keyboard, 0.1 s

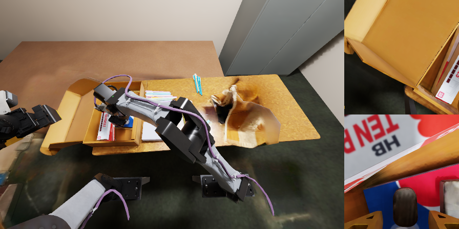R -254 522 244, -40 91 13, 32 1 95, 34. L -419 334 126, -24 91 33, 81 0 59, 93. Camera 565, 1 89 46, 100 -1 0

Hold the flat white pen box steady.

R> r12 i1 j1
